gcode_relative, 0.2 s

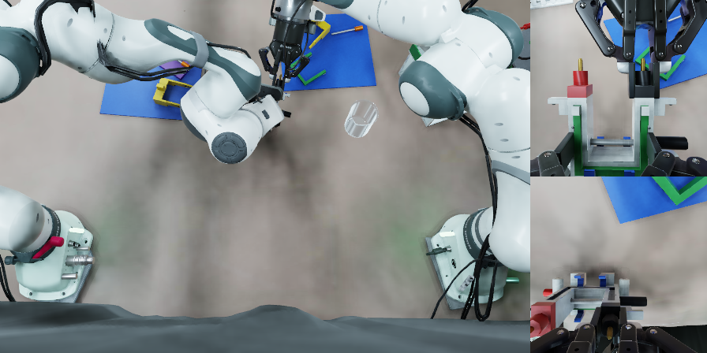R 396 -37 106, -72 17 -67, -24 -97 1, 21. L 349 12 85, 63 -16 -76, -26 -97 -1, 77. Camera -172 1 1146, 29 0 -96, 1 -100 1

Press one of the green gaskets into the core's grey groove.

T1 G91 G1 X0.0 Y0.0 Z0.0 A0.0 B0.0 C0.0 S0.0
T2 G91 G1 X0.0 Y0.0 Z0.0 A0.0 B0.0 C0.0 S42.5
